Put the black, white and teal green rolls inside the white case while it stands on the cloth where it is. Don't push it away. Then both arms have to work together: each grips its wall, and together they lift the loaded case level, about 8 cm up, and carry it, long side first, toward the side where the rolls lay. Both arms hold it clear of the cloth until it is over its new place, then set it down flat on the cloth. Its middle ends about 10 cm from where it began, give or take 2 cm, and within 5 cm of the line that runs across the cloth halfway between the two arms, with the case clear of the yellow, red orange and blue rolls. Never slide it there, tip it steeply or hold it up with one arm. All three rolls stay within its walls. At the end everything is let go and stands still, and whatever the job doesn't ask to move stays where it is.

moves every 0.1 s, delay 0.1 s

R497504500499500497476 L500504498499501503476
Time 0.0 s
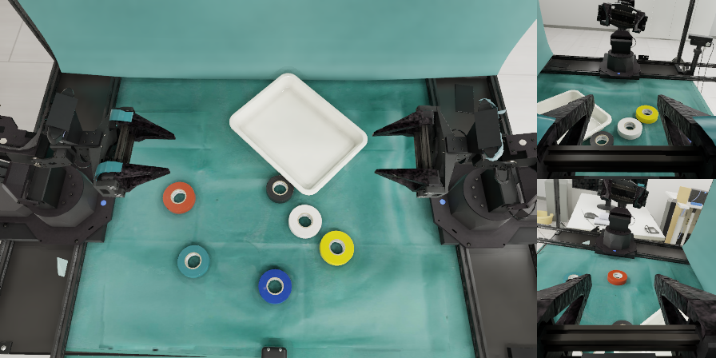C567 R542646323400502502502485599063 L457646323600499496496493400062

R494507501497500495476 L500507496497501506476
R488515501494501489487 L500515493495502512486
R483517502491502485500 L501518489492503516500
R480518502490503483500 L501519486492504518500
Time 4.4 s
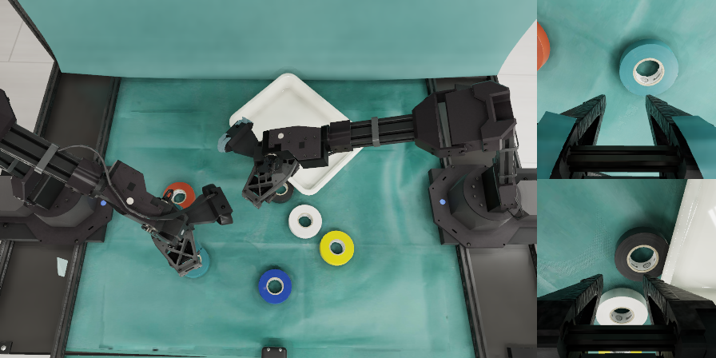C567 R500706330502600500565499576039 L450705296500600499546499411039

hold
hold
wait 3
R503514499 L500514502
R505527499 L499528504
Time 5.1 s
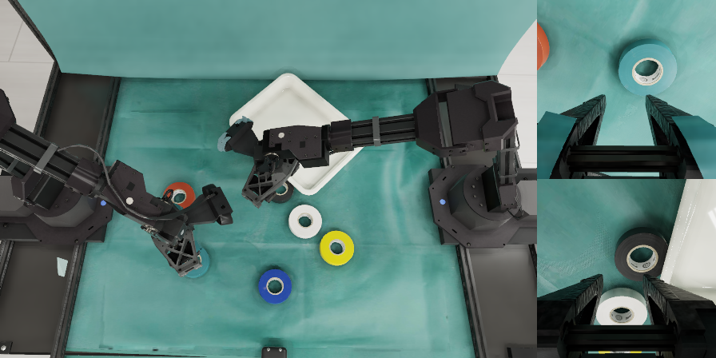C567 R500706330501600500565499576039 L451705296501600499546499411039

R508538498 L496538506
R510543499500500497500 L494540507
R511542498499500496500 L495534507
R510537499499500495500 L496528507
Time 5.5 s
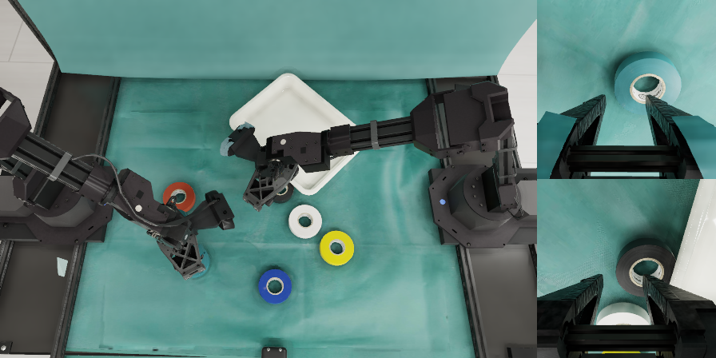C567 R499713330498600501565501576039 L451714296502600498546497411039

R509529499499500495500 L495522507
R510526499500500495500 L495518506501500503500
R510522500500500496500 L494513506502500503500
R509519499500500496500 L494510506
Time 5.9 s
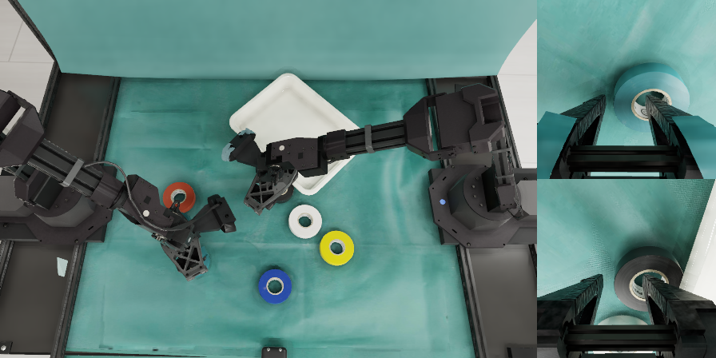C567 R499718330498600500565501576039 L452719296502600498546497411039

R509517499500500496461 L494508506501500502461
R509515499500500496461 L495507505501500502461
R510515498499500495476 L494507506501500503475
R510515500499500495479 L494506506501500503477
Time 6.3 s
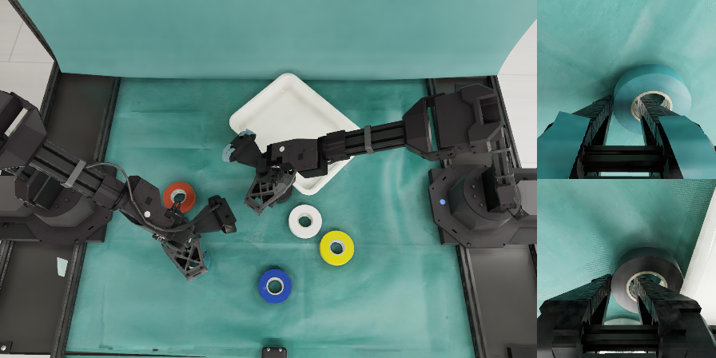C567 R499719330497600501565501576022 L452720296503600499545498411024

R510515499499500495479 L494507505501500503477
R509515499500500496479 L494507506501499502477
R503513493500500496490 L494501505
R499512489500499495490 L495495505
R497506488500499496490 L496483504
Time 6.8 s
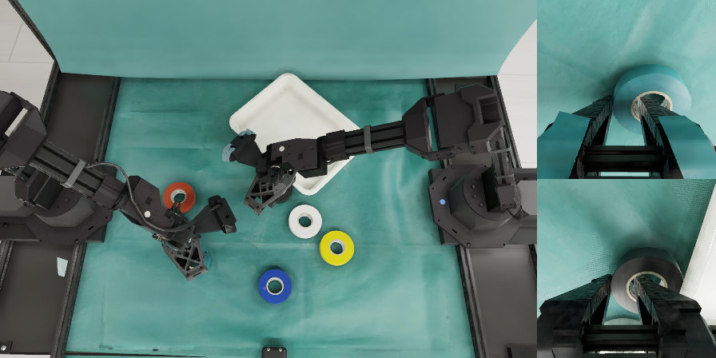C567 R499719330498600500566501575022 L452720296502600499545498411024

R496500486500499497490 L497473503
R497485488499498497490 L503466500
R495469490 L506464498
R495470493 L505473498
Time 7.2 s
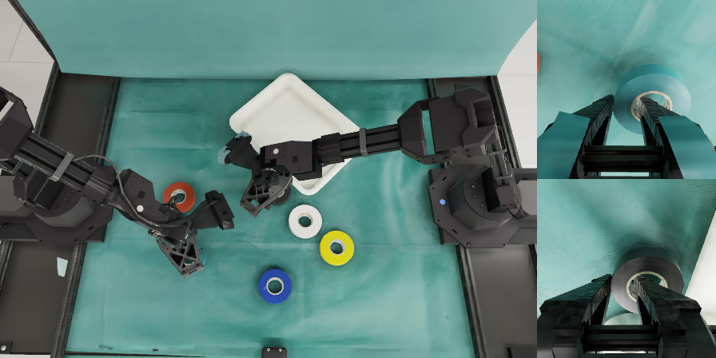C567 R498717328502600500566498575022 L450712297500600500545500411024

R495475495 L504483499
R495480495 L503490500
R495483494 L503491499
R496484495 L502492499
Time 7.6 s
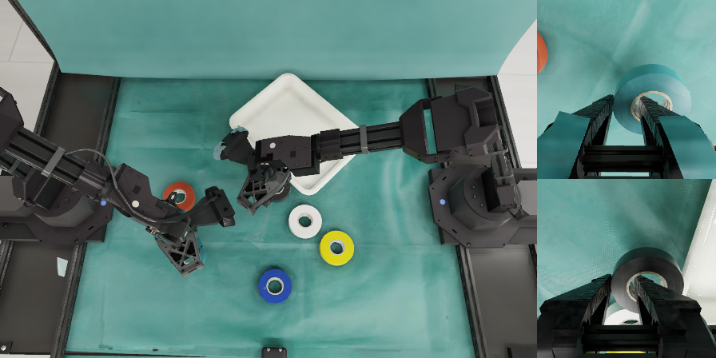C567 R498711328504600500566497575022 L451707297499600500545500411024

R496483495 L503492499
R495483495 L503492500
R495486495500498503490 L503493499
R497490495 L503495499
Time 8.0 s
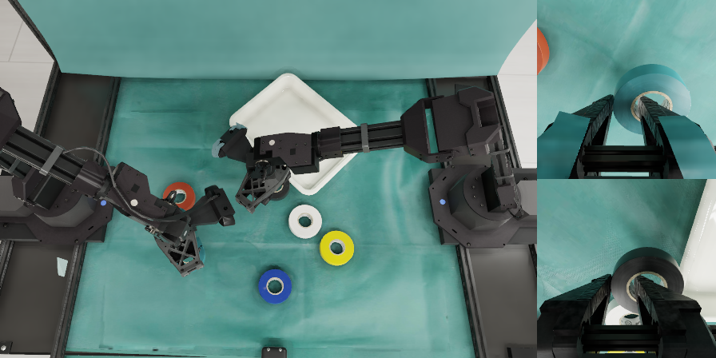C567 R497708328504600500566497575022 L451706297499600500545500411024

R497491495 L503496499
R498492495 L503496500
R498492494 L502497500
R498493494 L501497500
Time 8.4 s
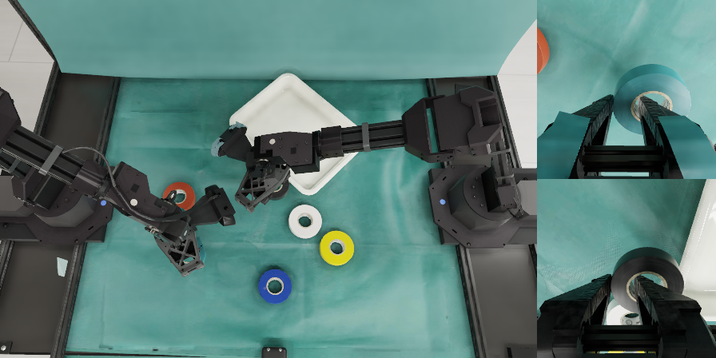C567 R497707328503600500566498575022 L451705297500600500545500411024

R498495495 L502498500
R499497498
R499498499
hold
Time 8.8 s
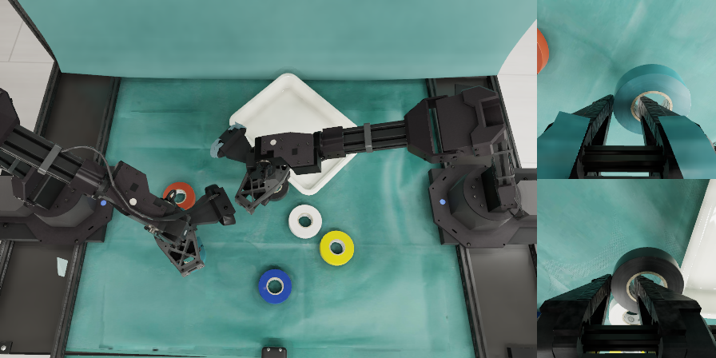C567 R496706327502600500565499576022 L452705296500600500545500411024

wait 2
R503500502500498500490
R506501504500496499490
R513501511500490500490
R522504517500485499490
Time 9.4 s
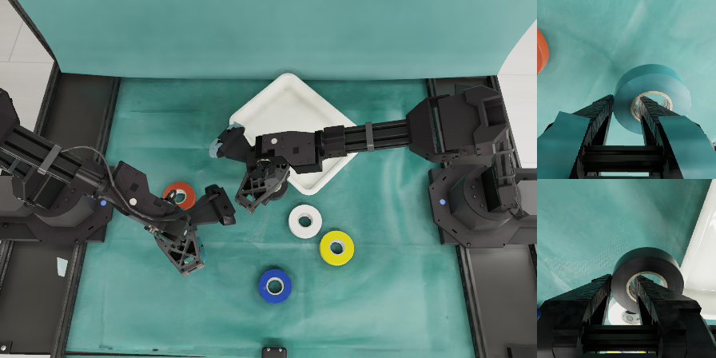C567 R497705327501600500561500580022 L452705296500600500545499411024

R526503524500482499490
R529505528500482498490
R530506530500481498490
R530506527500481498490
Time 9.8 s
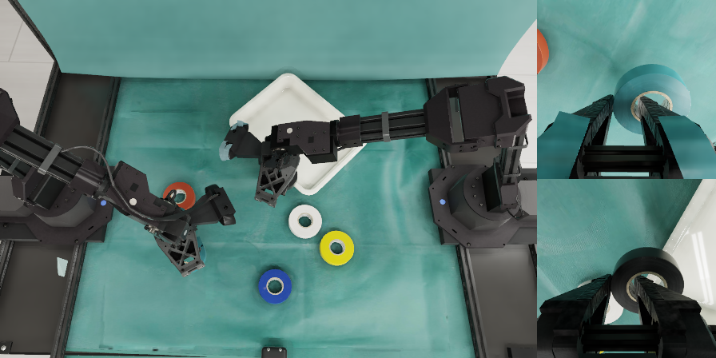C567 R504704333500600500538500592022 L452705296500600500545499411024

R530506527501481498490
R530506526500481498490
R530507525500482498490
R530508525500483498490
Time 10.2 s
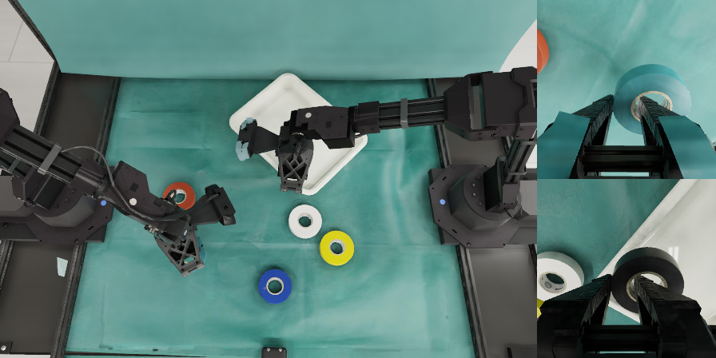C567 R512704340500600500511500599022 L452705296500600500545499411024

R527521520500489498490
R524535515500493497490
R519534509499497497490
R515537506499499497490
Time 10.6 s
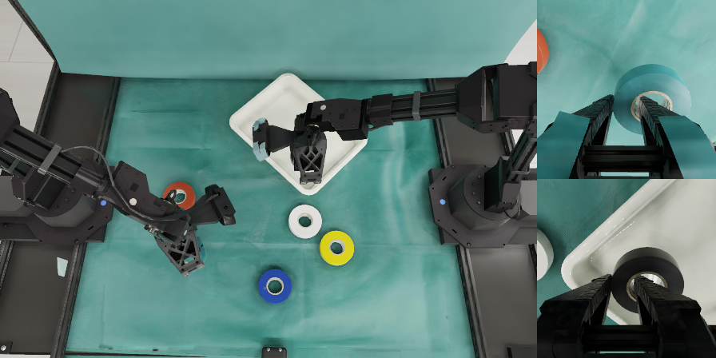C567 R518707345499600501496499600022 L452705296500600500545499411024

R514544504499501496490
R513544503499502495490 L495500505
R512538502499502496490 L491500510
R512530502499502495490 L481501522500499501490
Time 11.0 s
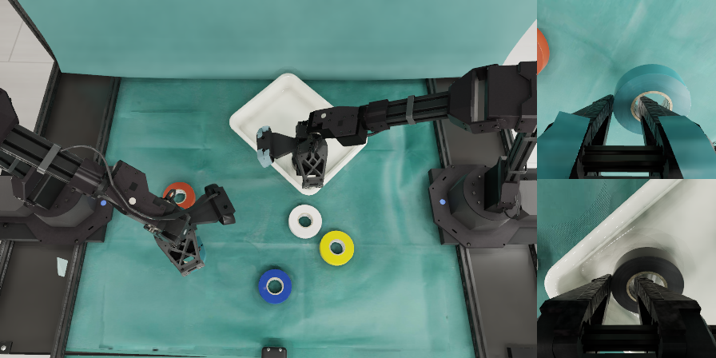C567 R520715346498600501494499600022 L452705297501600500546499411024

R511523503499502495490 L476502531
R512520502499502495490 L477503531500498501490
R512520503499501495518 L481503534500497501490
R512519502499502495518 L485503536
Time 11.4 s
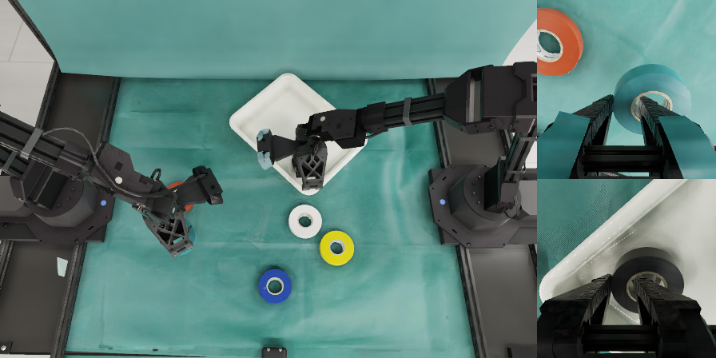C567 R520718346498600501494499600022 L446704305501600499547499412024

R512518503499502495515 L486504541501497502490
R512516502499502495500 L490504528
R512516502499502495500 L495504528
R510513502499502496500 L500504531500500502490
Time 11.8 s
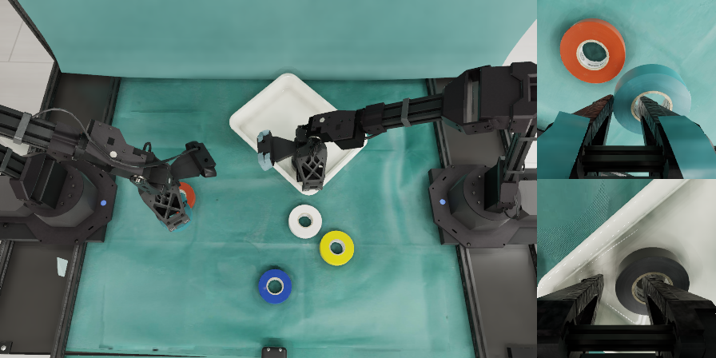C567 R520719346498600501494499600038 L443704318502600499550499413024

R509511503499502496500 L502504540500498502490
R509512503499502496500 L501504528500497501490
R509504502499501496500 L507504526
R510498502499502496500 L514504527500499502490
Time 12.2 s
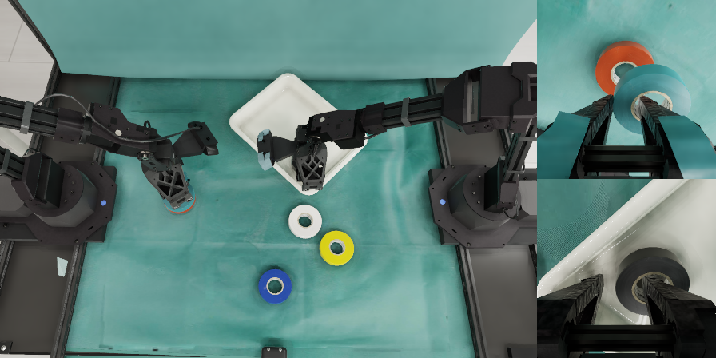C567 R520719346498600501494499600039 L444704330502600500552499414024

R509492502499501496500 L520503535
R506493503 L513503525
R500483502 L515503523499498501490
R495474501 L520503526
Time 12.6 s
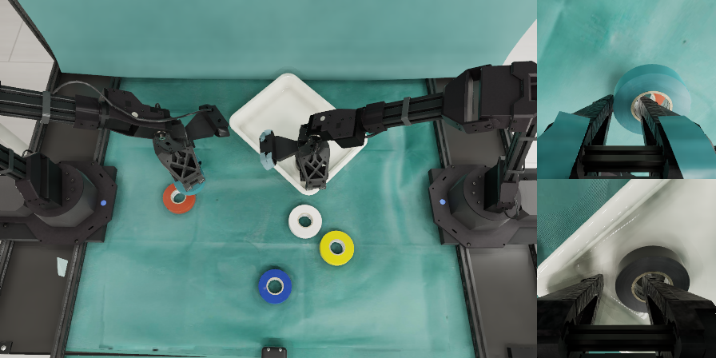C567 R523719346504600500495501600039 L450704339501600500553499415024

R492466501 L525503532500498501490
R492474501 L516503522
R492478496 L519504520
R492479491 L524503522500499501490
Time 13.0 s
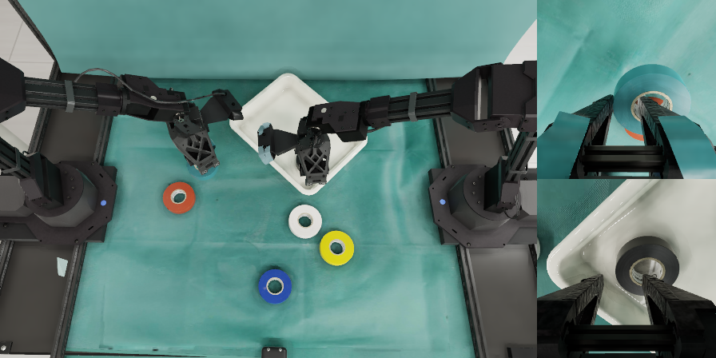C567 R523712346504600499495501600039 L457704348501600500555499417024

R492477488 L529503528
R492482489 L519503521
R492487480 L520503520500499501490
R493491471 L526502522499499501490
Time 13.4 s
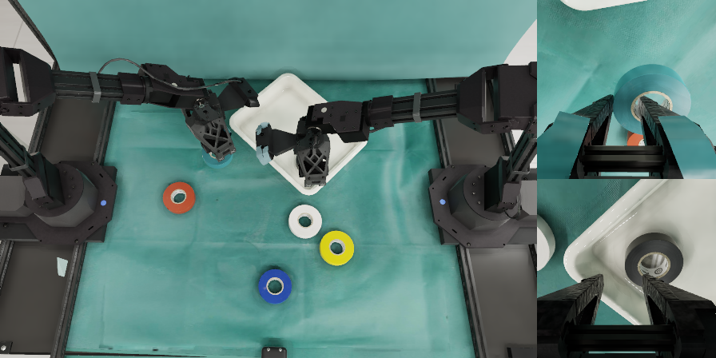C567 R522708343504600500496501600039 L465704356501600500557499418024

R493492462 L532502527499498500490
R496494471 L521502519
R497495470 L522502517
R498496466 L527501519500499501490
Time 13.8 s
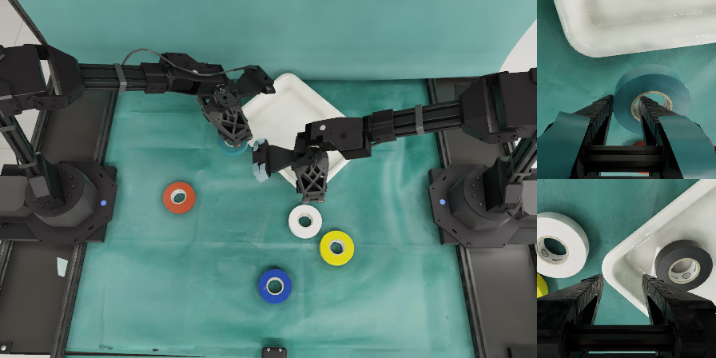C567 R520707333503600500495500600039 L474705363501600500559499419024

R499496458 L533501523
R500497467 L523501517
R500497471 L520501515500499500490
R500497475 L519500514
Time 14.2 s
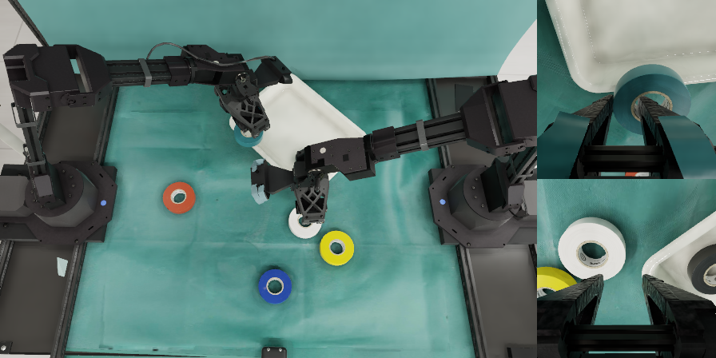C567 R519706322503600500495500600039 L483705369500600499560499420024

R499497475 L520500513500499500490
R499496476 L517500512
R499497481 L513500510
R497497484 L511499508
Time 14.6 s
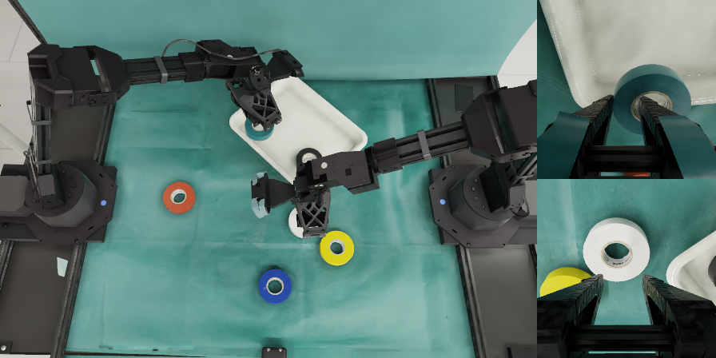C567 R519706315503600501495499600039 L489705373500600499561499421024

R498497489 L507499506
R497497490 L507499505500499499490
R496497489 L507499505
R496497488 L508499506
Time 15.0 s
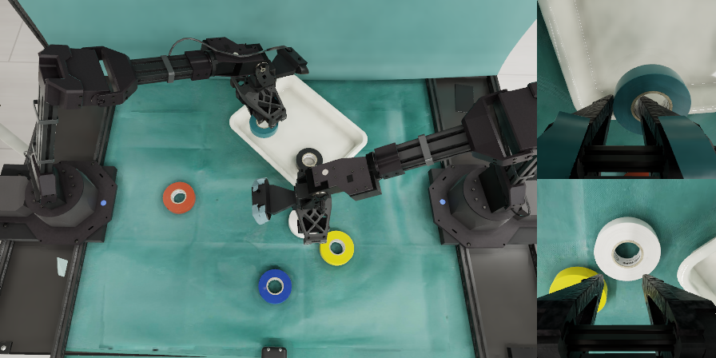C567 R520706312503600501496499600039 L492705375500600499561499421024

R496497487 L509499505
R497498489 L507499505
R497498491 L505498503
R497499493 L503499503
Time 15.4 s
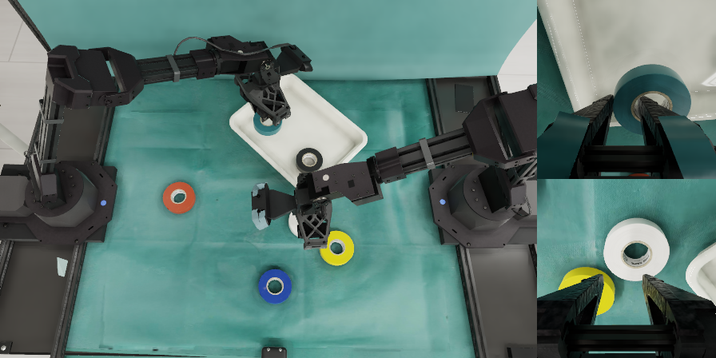C567 R519706310503600501495499600039 L494705377500600499561499421024

R497499496 L502498502
R497499496 L502497501
R497499496 L501498501
R497499496
